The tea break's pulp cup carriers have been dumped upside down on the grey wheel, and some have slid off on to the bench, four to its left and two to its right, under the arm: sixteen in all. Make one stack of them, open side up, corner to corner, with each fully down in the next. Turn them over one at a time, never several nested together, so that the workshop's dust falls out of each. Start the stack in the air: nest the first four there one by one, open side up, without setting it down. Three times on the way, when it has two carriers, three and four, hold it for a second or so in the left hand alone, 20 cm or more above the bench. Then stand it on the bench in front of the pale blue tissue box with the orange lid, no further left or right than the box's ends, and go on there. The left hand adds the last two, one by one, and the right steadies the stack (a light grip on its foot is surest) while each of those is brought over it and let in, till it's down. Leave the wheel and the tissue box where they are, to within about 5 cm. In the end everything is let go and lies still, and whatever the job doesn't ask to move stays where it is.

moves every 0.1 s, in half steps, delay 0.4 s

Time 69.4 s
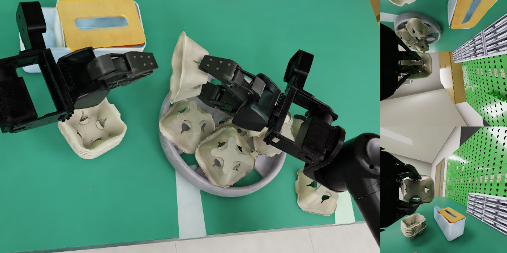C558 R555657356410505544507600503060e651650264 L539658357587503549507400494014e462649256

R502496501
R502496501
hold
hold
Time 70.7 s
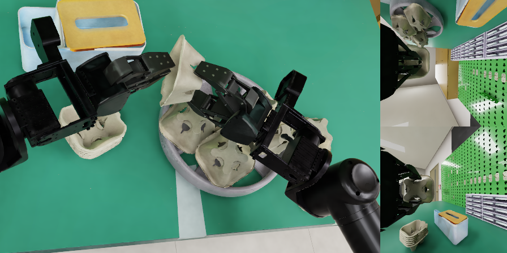C558 R554657354413500549500600500060e650656256 L547656357585500553500400499014e467655251

R500502500500500500526 L500502500500500500516
R531504499499498494520 L478508498504504508516
R564506497500496487506 L455516495509508515516
R579520509502492458500 L453528489522514537516
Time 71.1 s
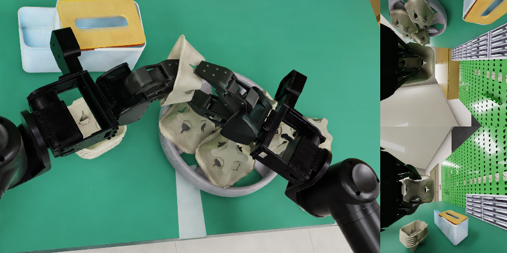C558 R554657354413499549500600500062e650655256 L552657355584499554500400499026e470657250

R576532517504486434500 L470542477531522555516
R569522526508480425500 L482542468537528560516
R563520529508478422500 L484544465537528562516
R556520532508480422500 L488544463536528564516
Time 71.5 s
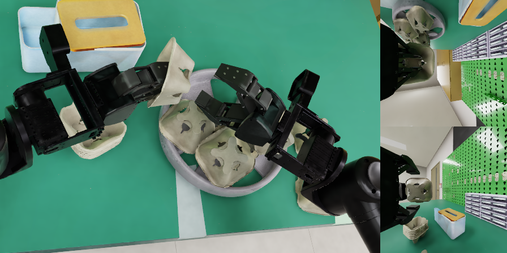C558 R561658353412508546509600500084e655651258 L547660353586505550509401494026e466655251

R552518534508480422500 L492544461536530564516
R546516531508478422500 L494544459537532562516
R542514533508478422500 L494546459537532562516
R539514531508478422500 L497546459536530564516
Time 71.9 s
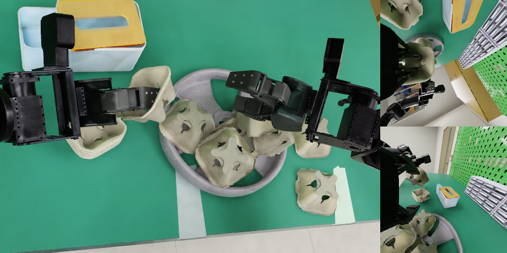C558 R575667356423553535559580507084e661636269 L542671347586533539547419465026e457646254

R539516531507476424500 L497546459535530563516
R538518530505476425500 L498538463532528553516
R539518528505478425500 L496534469527524547516
R533518523505482432500 L499520479513514526516
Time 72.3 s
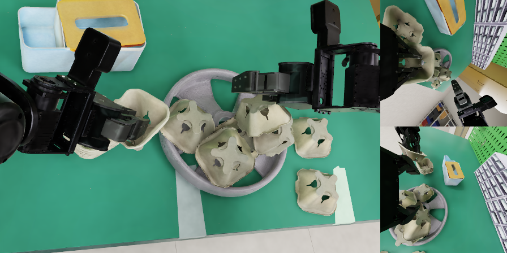C558 R587673361461588529592534521084e653625285 L539682340571561535566460436026e452640256

R528516519504484440500 L505504491504506508516e504504501
R514510511502490466500e464472520 L502498501502500501516e504508498
R499502502499496492500e491478508 L506498499500500497516
R506494505 L501500498498500499516
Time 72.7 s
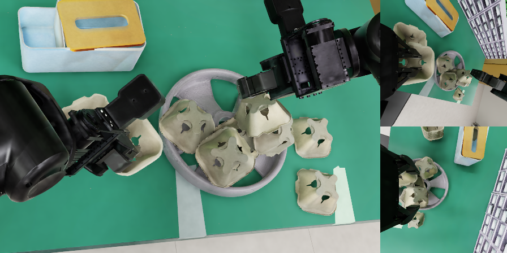C558 R597678367508595530591481536084e639617296 L538690334552576539562498421026e451637258

L501500498500500500516
L500500500500500500516
L502498501500500500516
L500500500500500500516
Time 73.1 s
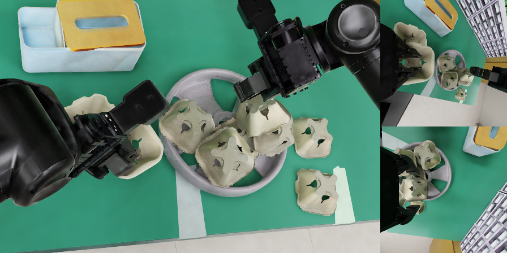C558 R599680369525591532584463540084e632613300 L538690333551577539561500420026e451637258

L500500500500500500516
L499500502500500500516
L500500500500500500516
R508526496500500497500 L477502530501500498516
R518550494499498494500 L455504561501500498516
R520562488499498494500 L433518579500498500516
R521556489499498494500 L434526581500498497516
R517546491499500494500e510500497 L454552553500498500516
R513536493e507492501 L479568524500498500516
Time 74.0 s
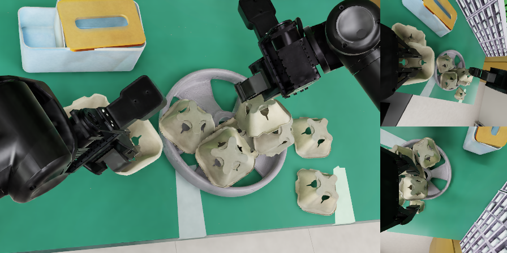C558 R601682369527591533583461540084e632614300 L536690337552576539560499420026e451636258

R513516500501498496463 L501566498497502500516
R507502501501498498463 L499556492496500502516
R500498500500500500472 L502528494498500499486
R500498500500500500487 L501514496498500499486
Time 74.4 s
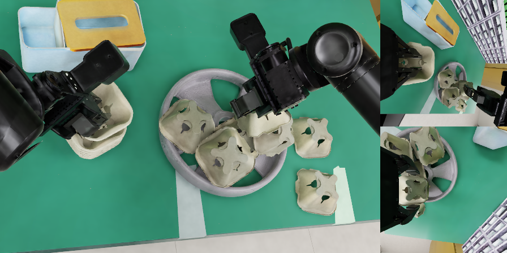C558 R604693367529590532581459541084e633617299 L525696351553575541561500421026e451634261

R502500501500500500487 L500506497499500502489
R500500500500500500487e502490501 L500504497
L502502497
R500500500 L500500500
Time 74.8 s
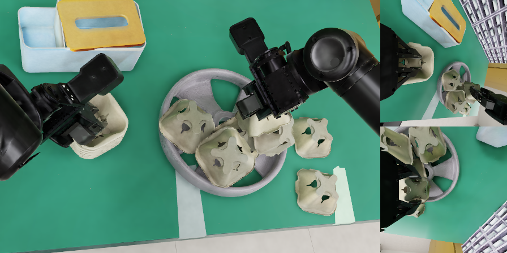C558 R605694367530590533581458542061e634616299 L525704350553575540561499421021e454637260

R500500500 L500500500
hold
hold
hold
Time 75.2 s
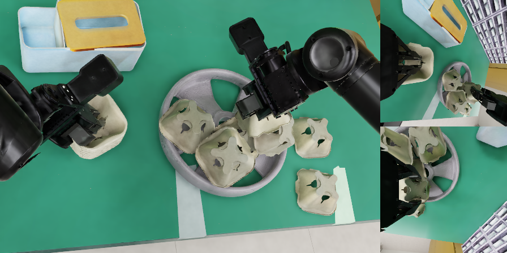C558 R605694367530590533580458542061e634615299 L525705350553575540561499421014e454637260

R489478507 L500474500
R479452514 L500448500
R456426517502506517490 L504420508497492485500
R439414513503510535490 L507410508491486473500
R438424505504518557490 L507420511485476460500
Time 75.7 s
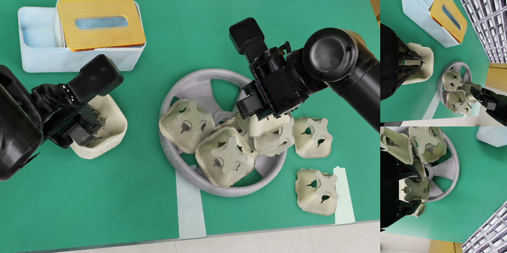C558 R605693367530590532580458542061e634615299 L525704350552576539561499421014e453637260

R438442495504524572490 L514434508478470450500
R447460484502526578490 L512450507475470445500
R447470476501524577490 L512454507476470443500
R448476472501524577490 L511458509475468445500
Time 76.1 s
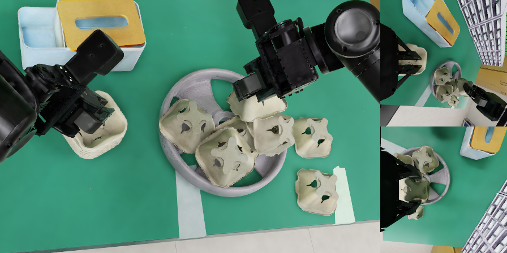C558 R594680369515594531589474537061e636611299 L527689350560570539565485425014e451635260

R448480469501524577490 L512460507475468445500
R452486467499524576490 L512460507475468445500e528558461
R450488466498524574490 L512464504473470443500e535562456
R450492466498524574490 L513462503475470442500
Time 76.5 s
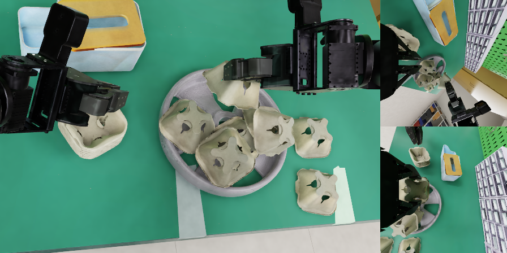C558 R581669367467588535594527520061e653616289 L531677351576549542565447445014e452640255

R449492465499522576490 L511464506475468445500
R450494463498522574490 L514466501475470445500
R452494464497522572490 L514466501476472446500
R452494467498518564490 L513472500479476453500
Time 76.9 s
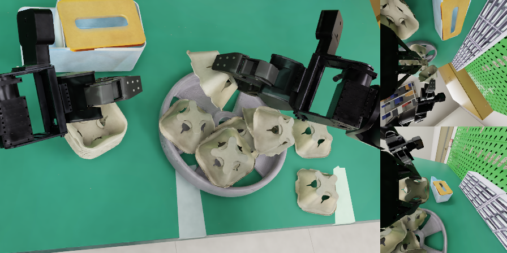C558 R569662363432557546566575507060e664625275 L535667353581525553546416471014e457651248

R455498470495516558490 L511476499481478460500
R474502485495510532490 L504488498489488479500
R487508490497502508490 L501498496498498493500
L494500501
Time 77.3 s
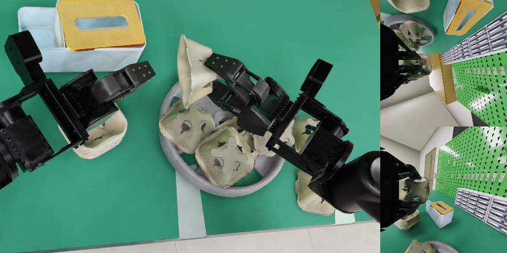C558 R559657358420514559519598502060e665636264 L538659354574505567513401493014e466661239

L496502502
L496502502
L496500502
hold
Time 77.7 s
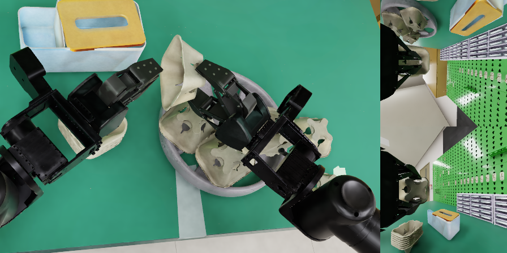C558 R555657355423500563500600500060e661644260 L539657354570499571500400499014e472665234

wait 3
L530500503499502502500
L561502507498504503500
L569500506497506500500
L558500505497506500500
L530502503499502502529
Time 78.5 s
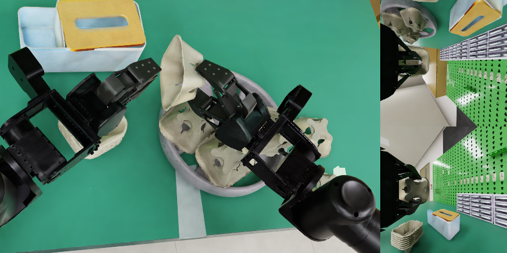C558 R555657355423500563500600500060e661644260 L539657354570500572500400500014e472665235

L514500501500502500529e487492510
R500500500500500500526 L503502500500500500521e477490507
R501500498500500500526 L503502500502500501511
R530502501500500500520 L482506491505506509510
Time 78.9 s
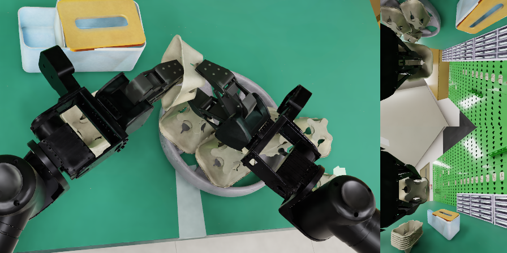C558 R555657355423500563500600500060e661644260 L550657355572501569501400501018e477665239

R559504503500500497506 L458512485506510518511
R596520507507500475500 L450528483518518539510
R616534507512500456500 L467540474527528557510
R632546507516500441500 L478546470529534563510
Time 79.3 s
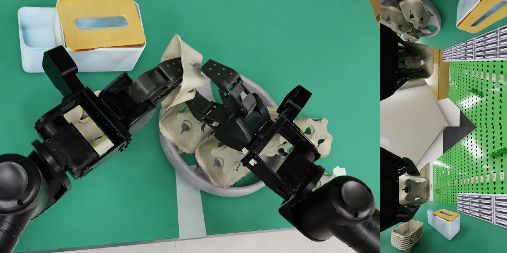C558 R555657355422500563499600500082e662643260 L551657355573501568502400500032e473663240

R636552502518500432500 L486544466531536565510
R636556502518500428500 L488544467531536568510
R631558499517498427500 L492544465531536568510
R625556496516498428500 L493542464532538566510
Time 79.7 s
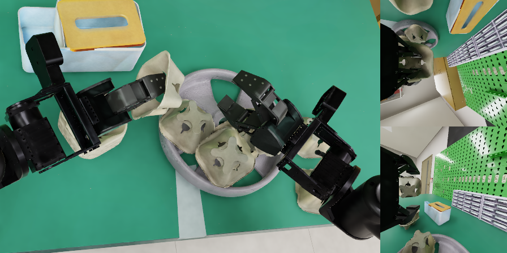C558 R574661355423512563520598506085e672632257 L543664350580517557531406484032e462656243

R624550498516500431500 L495544461532538566510
R608542498516500441500 L496542463531538565510
R594540497514500447500 L498542460529538563510
R552526495505500471500 L497536465527534557510
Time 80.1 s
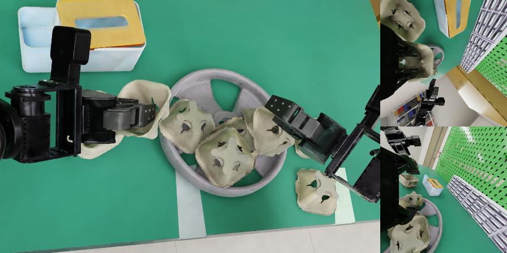C558 R601673355437541566566573518085e680616253 L540675343577546544563438454032e454646250

R517508495499500494500 L499534466523530549510
L500520477512518527510
R504502501 L504508488502506507510
L501502496500502500510e502506497
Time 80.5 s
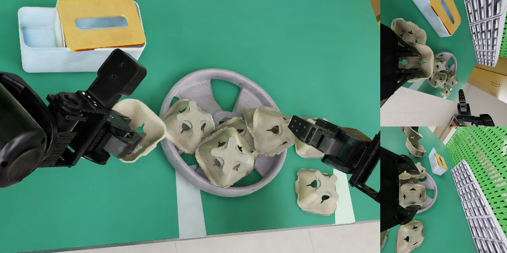C558 R621682356457555571589538525085e683608250 L538685337560570539567483428032e451639256

L501502496500502500510
L505502494498500499510
L504504495498500499510
L501504496500502500510
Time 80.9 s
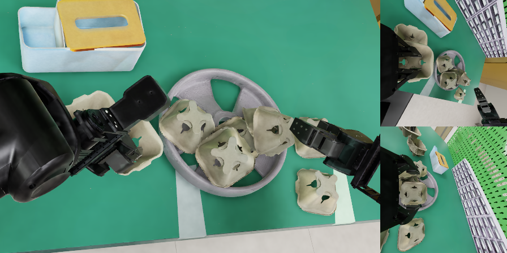C558 R622682355457556571589537525085e683607250 L537688334551577539561500421032e451636258

L500502497500500500510
L498502499500500500510
L500500500500500500510
L500500500500500500510
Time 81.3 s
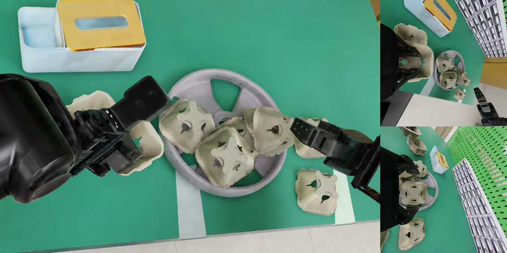C558 R622682355457556571589537524085e683607250 L538688333551576539561500420032e452637258

L500500500500500500510
R495528503501502498500 L477500530498500499510
R488554509503504500500 L454500558498500499510
R483568505 L434510583502498501510
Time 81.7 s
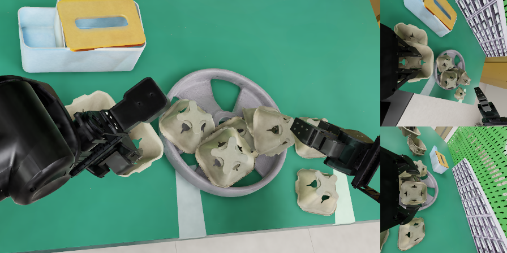C558 R622682355457556571589537524085e683608250 L538688333551576539560500420032e451637258

R488566506502504501500 L436520585500498500510
R492552507 L455546554499498502510
R490544503500504503500 L479562527499500502510
R496522502502502501462 L498562503497502500510
R498508499500500500462 L498552496497500500510
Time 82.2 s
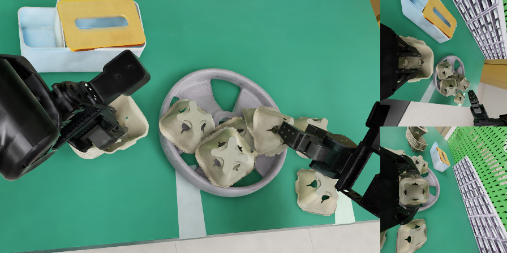C558 R620692357459555573590537524085e681615252 L529689345553576538560498420032e451634260

R503500500500500500472 L501528496500500500480
R502500501500500500483 L502512497500500500480
R502500501500500500483 L501504498500500500485
R502498501500500500483
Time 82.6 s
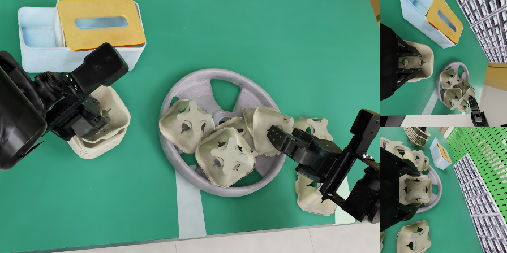C558 R618699358459554574590537522070e678622252 L525699350552576538560499420032e453635262

hold
R500500500 L500500500
hold
hold
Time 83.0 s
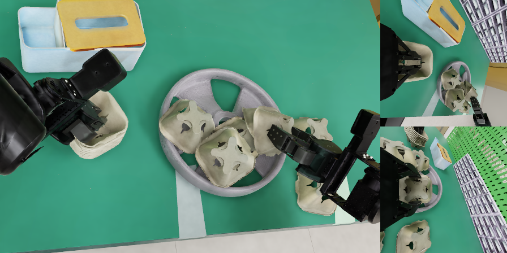C558 R619699358459554574590538522065e679621252 L525702350552576538560498420015e453636261

hold
R505476497 L500470500
R513454493 L500442500
R500424490498498509490 L505410509494490482500
R481408485494498518490 L510402513486482463500
R432408490492496537490 L512414517478474450500
R390416495486494553490 L512434514472468442500
R365434493483494560490 L513448513469466440500
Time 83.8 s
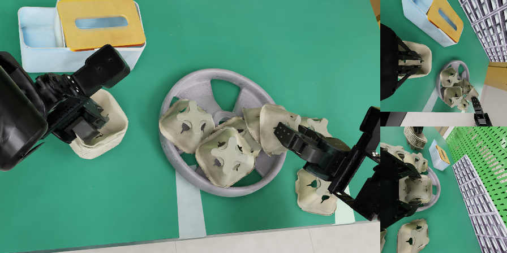C558 R620692357458554573589539522065e680617252 L526696349554576536561495421015e452635261

R360436500485494562490 L513452513469468440500
R357444497483494563490 L516454512470468438500
R359448501483494563490 L516456512470468438500e532558466
R363452499485494562490e443602521 L515460510469468440500e538564461
